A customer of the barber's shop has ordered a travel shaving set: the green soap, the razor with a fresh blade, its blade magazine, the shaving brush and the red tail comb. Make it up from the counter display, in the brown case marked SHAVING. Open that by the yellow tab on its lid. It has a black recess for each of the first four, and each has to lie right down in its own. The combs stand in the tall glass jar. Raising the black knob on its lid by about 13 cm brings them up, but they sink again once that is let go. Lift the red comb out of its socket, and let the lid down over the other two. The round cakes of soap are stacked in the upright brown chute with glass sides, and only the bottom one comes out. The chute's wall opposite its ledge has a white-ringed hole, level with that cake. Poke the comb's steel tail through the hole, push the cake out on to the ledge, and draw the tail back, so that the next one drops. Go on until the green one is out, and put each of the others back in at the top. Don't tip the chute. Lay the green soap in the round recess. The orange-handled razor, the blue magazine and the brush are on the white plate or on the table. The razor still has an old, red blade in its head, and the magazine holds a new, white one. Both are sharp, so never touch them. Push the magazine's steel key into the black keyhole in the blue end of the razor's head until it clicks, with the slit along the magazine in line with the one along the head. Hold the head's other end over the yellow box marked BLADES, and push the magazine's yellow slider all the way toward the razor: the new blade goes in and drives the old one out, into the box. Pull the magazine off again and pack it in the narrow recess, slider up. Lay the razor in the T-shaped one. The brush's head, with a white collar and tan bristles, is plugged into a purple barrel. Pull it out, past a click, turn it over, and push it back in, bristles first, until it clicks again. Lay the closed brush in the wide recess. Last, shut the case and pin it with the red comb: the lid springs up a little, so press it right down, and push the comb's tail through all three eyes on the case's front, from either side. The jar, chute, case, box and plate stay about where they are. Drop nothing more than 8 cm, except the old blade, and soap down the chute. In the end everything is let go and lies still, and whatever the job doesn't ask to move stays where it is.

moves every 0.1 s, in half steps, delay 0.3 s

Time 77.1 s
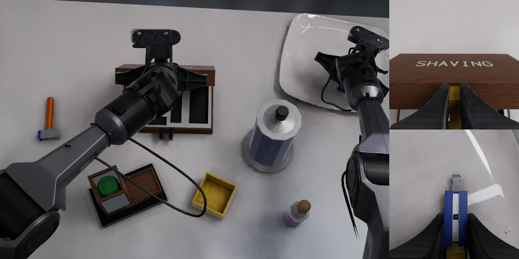C567 R589743388526587541584500446020 L487708373501579561600500498010

L506498576520502500500
L505504568518502499500
L505510564518502499500
L504514556516502499500
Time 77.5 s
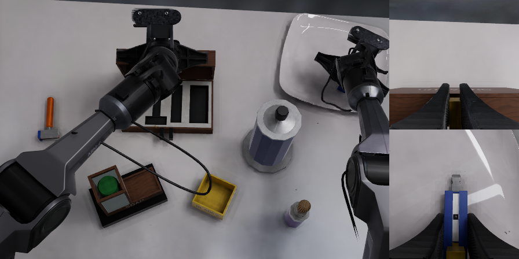C567 R589743388526587541584500446020 L487706385501572569600501498010

L506516550514500499500
L504514532508500499500
L503512518
L505508508502502498522
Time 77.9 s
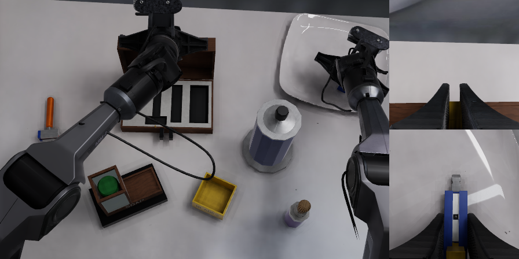C567 R589743388526587541584501446020 L487706395502565576600501497010

L504508506502502498522
L504498500502502498512
L502490494
L499484490
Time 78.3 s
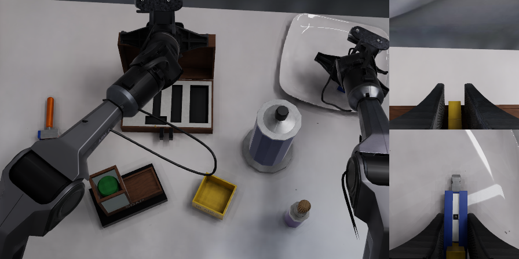C567 R589743388526587541584501446020 L488707397502564577600501497024

L501482490
L499478490
L497478488
L495478486
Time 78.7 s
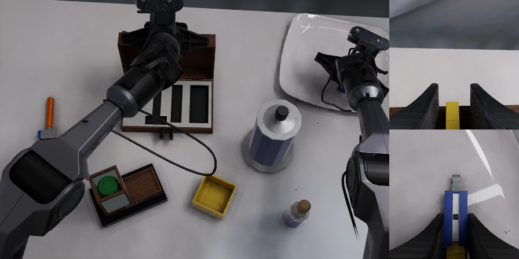C567 R589743388526587541584501446020 L488707397503563577600501496030

L495478484
L497484484
L499490486
L501496486
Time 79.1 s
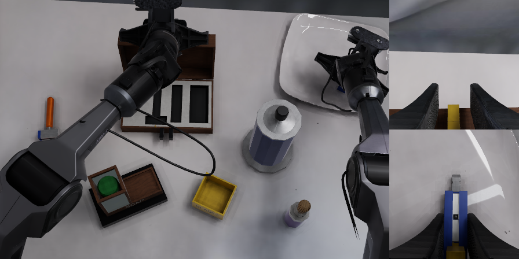C567 R589743388526587541584501446020 L488704397503562578600500496030

L501498488
L501498488
L501496488
L501498490
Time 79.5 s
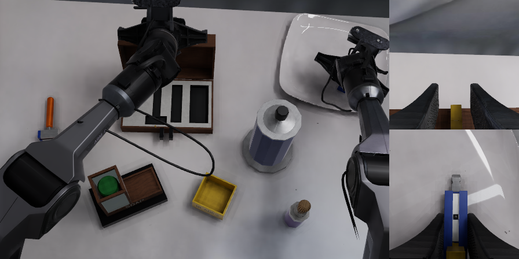C567 R589743388526587541584501446020 L487703397503562578600500497030

L502498494
hold
hold
hold
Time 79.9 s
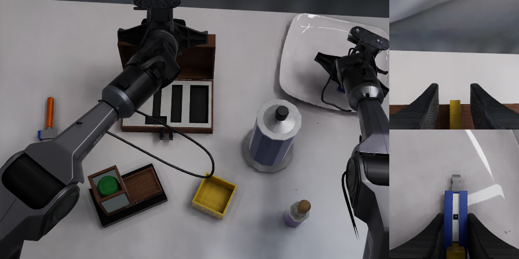C567 R589743388526587541584501446020 L487702395503563578600500497030

hold
R500480500 L483490493498498500496
R500460500 L469480488494498498500
R481442493500498502490 L446486476490498499500
R463432493502494504490 L429498469486498499500
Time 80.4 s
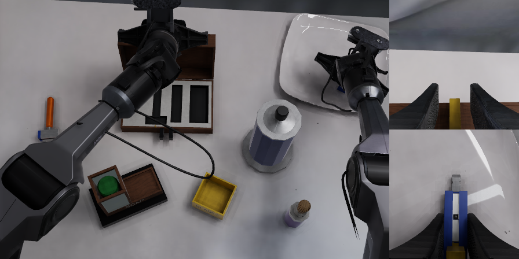C567 R589743388526587541584500446020 L487702395502563577600500497030

R455438493504492506490 L428508471486496499500
R441446487502490506490 L434522473486496499500
R430450481501490508490 L440534473486498497500
R424448478501490508490 L440540473486500497500
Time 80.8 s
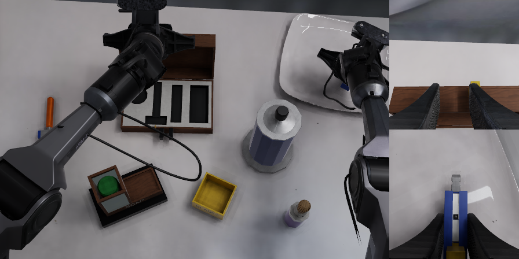C567 R588735386526588540584500446020 L480700389502568573600500498028

R445462488501492508490 L461528485492500497500
R445460490501492508490 L459526485494500496500
R437456487501492508490 L452530482494498496500
R429446483501490508490 L444538474490498497500
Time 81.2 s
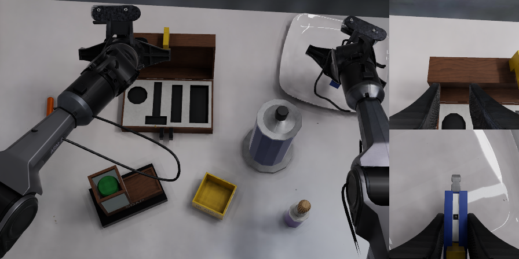C567 R579726383521589541586503450020 L469706383500575566600500500028

R420442482503488510490 L438540473488498499500
R418444480503488510490 L434540473490498499500
R420446478503488510490 L436538473490498497500
R422448474501488510490 L436536475490496497500
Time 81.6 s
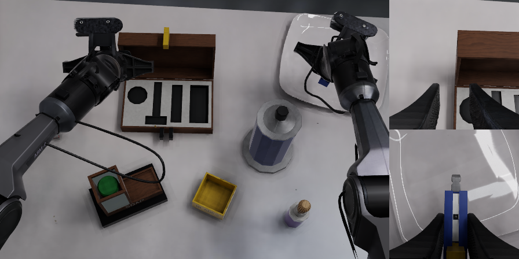C567 R570719380517589542588506453020 L460711378499580560600500501028

R422450472501488510490 L434536475490496497500
R421452470501488512490 L436538473492496497500
R421456464501488512490 L436542473492498497500
R421458460501486512490 L436544475492498499500
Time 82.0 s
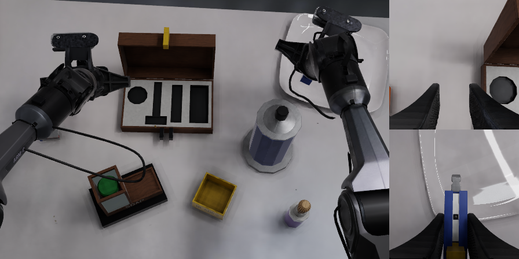C567 R558710376510590543590510458020 L449718372498584554600501503028

R421460458501486510490 L436544477492496499500
R424464452501486510490 L438542477492496499500
R426468446501486510490 L440542477492496499500
R427472443501486512490 L440542475492496499500
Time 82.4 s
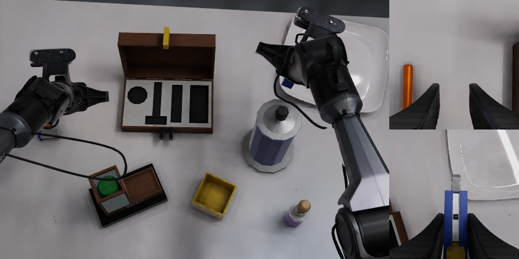C567 R547703370503590544592515463020 L438725366497588547600501504028

R431480437501486512490 L450534480494496498500
R435486433501486512490 L459526485
R439490433503486512490 L465520491498498498500
R445494432503486514490 L478512498
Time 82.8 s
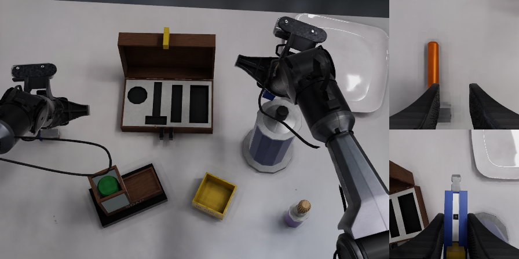C567 R536698360496590543594519471020 L428733360496591540600502506028

R452500429503486514490 L488504503
R456504427503486514490 L494502506
R462510425505486512490 L496502506
R468514424505484512490 L497500508
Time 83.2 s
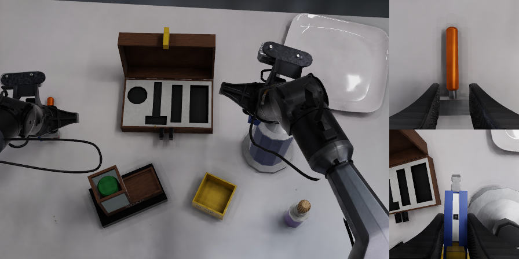C567 R529697347489590542595522478020 L423736357496593538600502507028

R472518426505484512490 L499500508
R476510454503490510490 L498502506
R480510453503490510490 L498502504
R484514445505488510490
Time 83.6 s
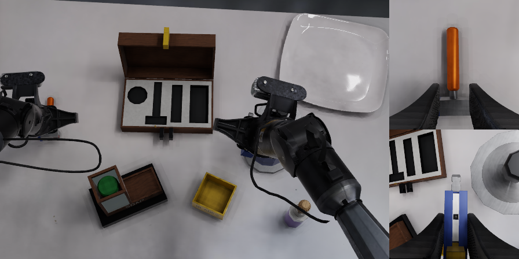C567 R525700333481590540595527484020 L422735357496592538600501507028

R485520429503486510490
R484512453503490508490
R484512453503490510490
R486514445505488512490
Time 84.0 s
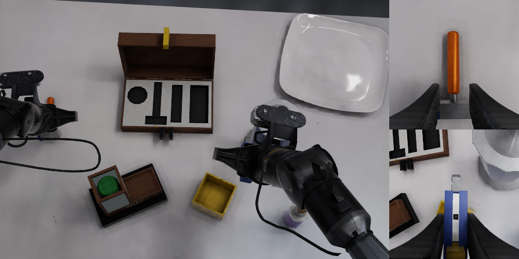C567 R524704323476589538595530490020 L422735358496592539600501507028

R487520431505484512490
R486514453505488510490
R484512453503488510490
R484512445505486512490
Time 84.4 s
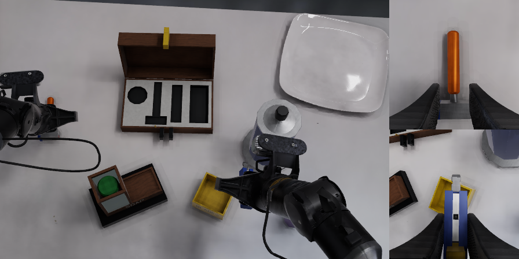C567 R524707312471588536594533495020 L422735358496592539600501507028

R483516429503484512490
R484510453503488510490
R485508459503490510490
R483508459505490510490
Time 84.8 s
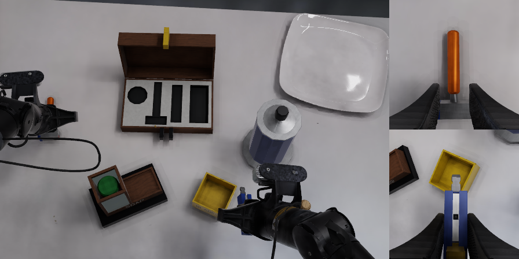C567 R523711301465587534593537502020 L422736358496592539600501507028

R483510457503490510490
R485508463503492510490
R486504471503494510490
R487500485503496508490
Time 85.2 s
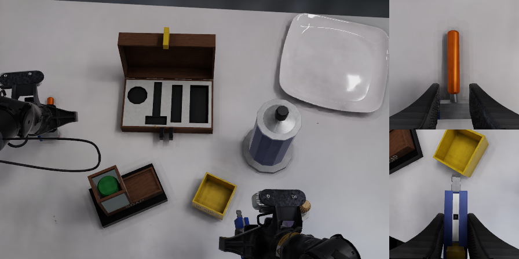C567 R522714292460586532591540508020 L422736358496592539600501507028

R487498489502496506490
R489498491502498506490
R489500489502498506490
R489502489502498506490
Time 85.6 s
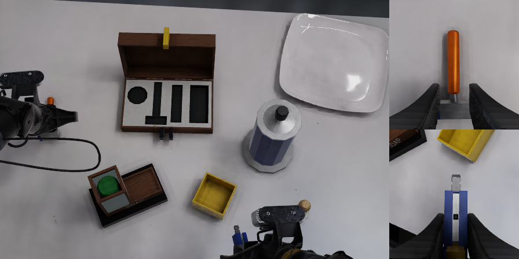C567 R521716287457585530590542511020 L422736358496592539600501507028

R489502489502498506490
R491500491502498506490
R492498495
R492496501
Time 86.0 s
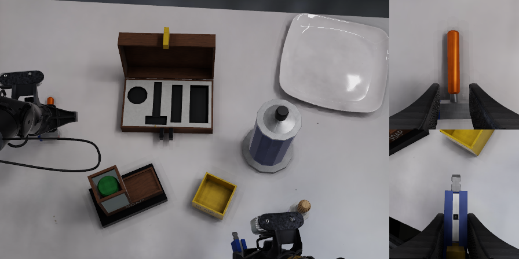C567 R521717284455585529589543513020 L422736358496592539600501507028

R490494503
R490494505
R490494505
R490494507
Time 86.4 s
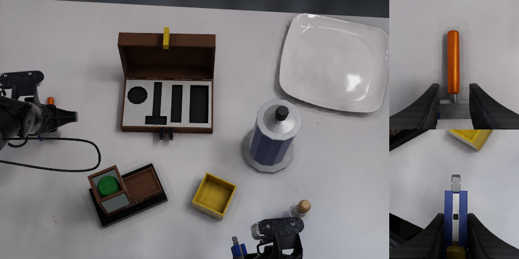C567 R521717282454584529589543514020 L422736358496592539600501507028

R492496505
R494498502
hold
hold
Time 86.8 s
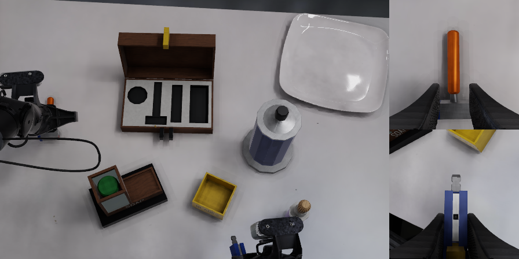C567 R520717282454583530589544515020 L422736358496592539600501507028

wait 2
L498514506
L499524512
L499528516502498500500
L497522516
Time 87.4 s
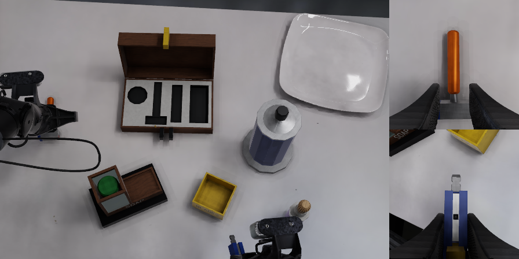C567 R520716283453583530588545514020 L422736358496592539600501507028

L497516516
L497512516
L497512516
L497510516
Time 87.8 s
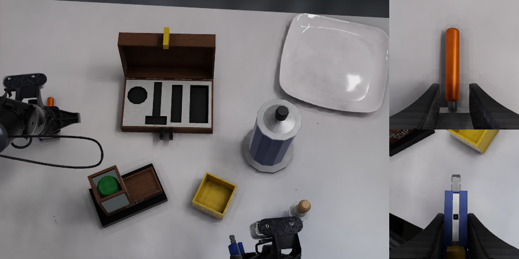C567 R520716283453583530588545514020 L422741359497592538600500509028

L497504514
L497502514
L497502514
L497500512
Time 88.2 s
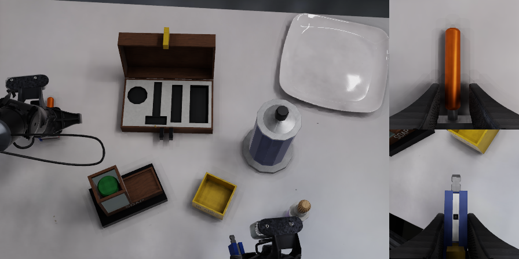C567 R520716283453583530588545514020 L422744360497593538600500509028

L497496510
L497494510
L499492510
L499492510502500502472
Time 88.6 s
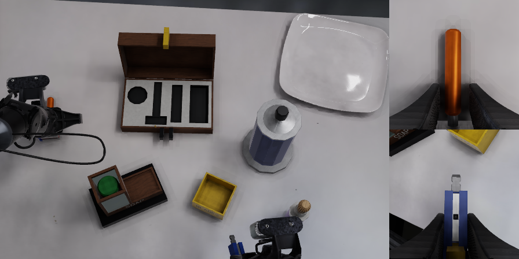C567 R520716283453583530588545514020 L422745361497592538600500509028

L499494510502500502472
L498496506502502502487
L498496502500502502487
L500496502500500500487
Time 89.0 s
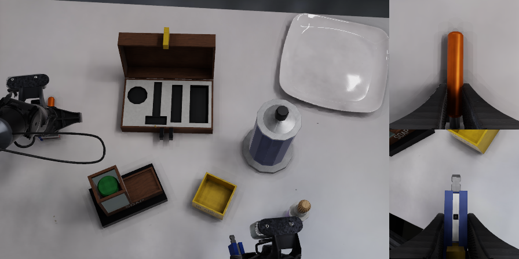C567 R520716283453583530588545514020 L422745361496592539600500509014

hold
hold
hold
hold
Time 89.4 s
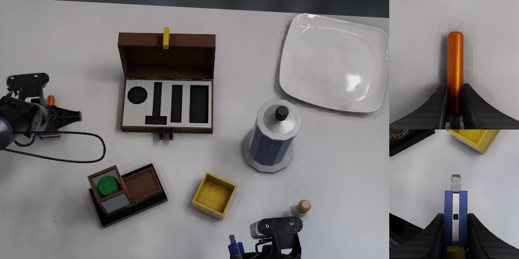C567 R520716283453583530588545515020 L422745362496592539600500509014

L500480498
L500458498
L523452488496492494490
L548456478489482487490
L570468469485472481490
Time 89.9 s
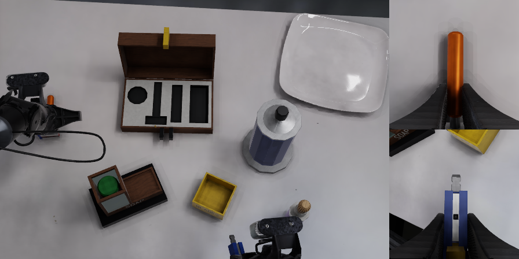C567 R520716283453583530588545515020 L422744362496592538600501509014

L581476464480466477490
L585476461478464476490
L583472459478462478490
L583470458476462478490
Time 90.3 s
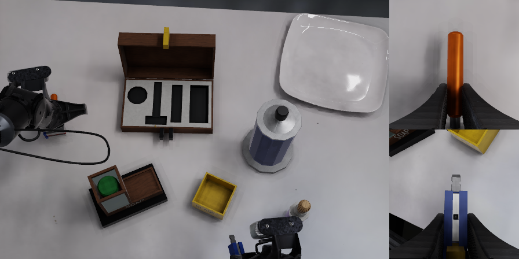C567 R520716283453583530588545515020 L428738359497595532598497518014

L583470456476462478490
L583470454476462478490
L583470452474462480490
L557478463483474485490
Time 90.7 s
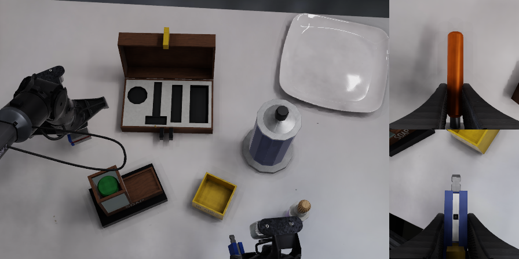C567 R520716283453583530588545515020 L441734353502598521592490539014

L557478463481474485490
L563480457479470484490
L552482466483476487490
L557484459481474487490
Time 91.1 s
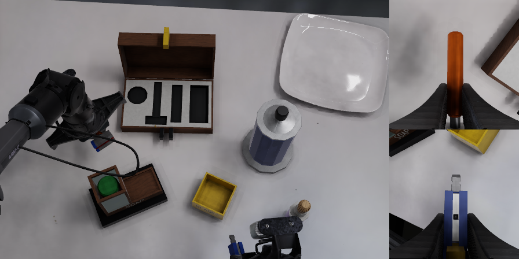C567 R520716283453583530588545515020 L452730348508599511582487556014

L565480455479472486490
L553484464483476487490
L559484459481476485490
L565482455481472485490
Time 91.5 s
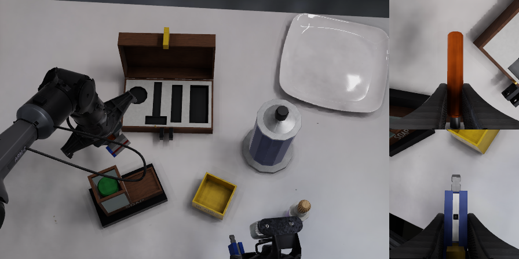C567 R520716283453583530588545515020 L461727343513599504572488568014

L553486462483476487490
L559484457483474487490
L565480455483470485490
L553482462485474487490
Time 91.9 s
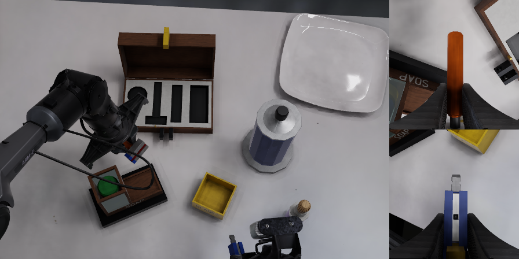C567 R520716283453583530588545515020 L470725338520598497561490579014

L559482457485472485490
L565482453485468485490
L553488460487474487490
L557490456487472485490
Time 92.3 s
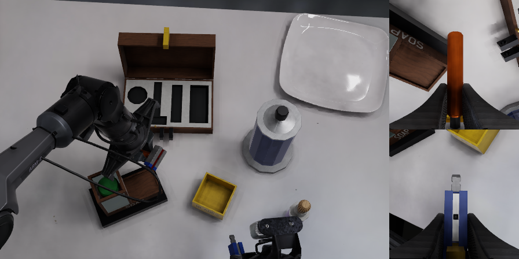C567 R520716283453583530588545515020 L478723332527596494548493587014

L563490453489468483490
L553490462491474485490
L557490458489472483490
L563492453488468479490
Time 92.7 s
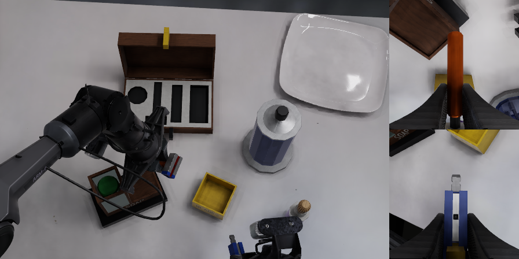C567 R520716283453583530588545515020 L487721326533594491534496594014

L551494460491474483490
L555496456488472481490
L560496451486468477490
L547498460488474481490
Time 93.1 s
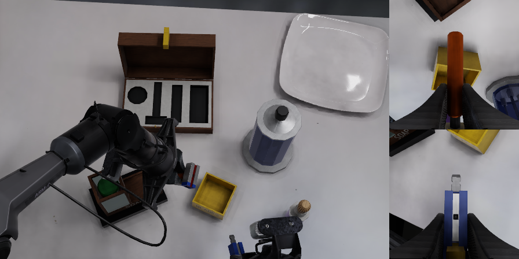C567 R520716283453583530588545515020 L496720319542590493520499598014

L547504458488472479490
L551508454486468477490
L549524454484464477490
L541534459484462479490
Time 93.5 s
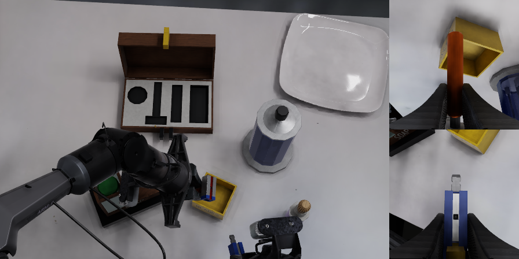C567 R520716283453583530588545515020 L504720313552585494506503600014

L524526476489472485490
L511530487493478490490
L505536492494482494490
L501532492496486498490
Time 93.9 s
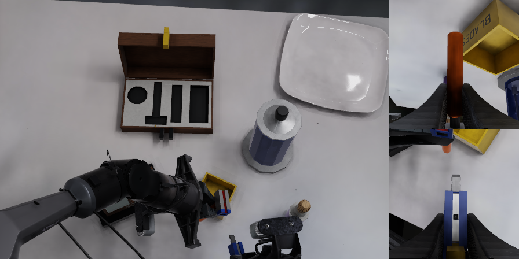C567 R520716283453583530588545515020 L511724305562579498488511599014

R499502510 L498522494496492500490
R497504518 L498512494
R497502516 L498508494
R495502518 L496510494
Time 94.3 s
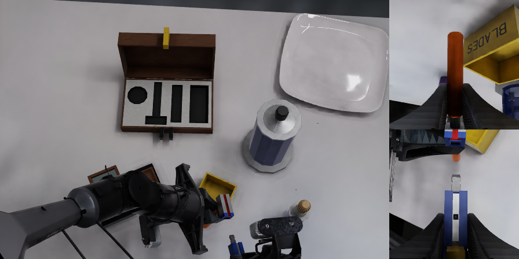C567 R520716283453583530588545515020 L512727305564576503480513597014

R495504518 L496510494
R498504520 L498508494
R498504520 L500506496
R497504518500500500490
